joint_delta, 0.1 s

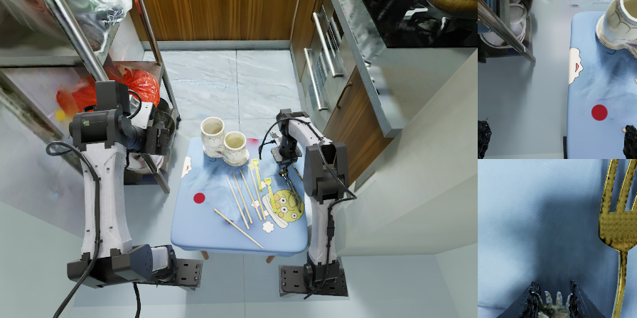R joints 11 130 103 -68 1 -10, 406 -150 14, -9 -3 -100, 35 -94 0, 23. L joints 12 77 99 -83 6 11, 280 273 304, 49 0 -87, -2 -100 -1, 94. Camera -102 19 869, 52 1 -85, 5 -100 2

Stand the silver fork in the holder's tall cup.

R495498526470501495494
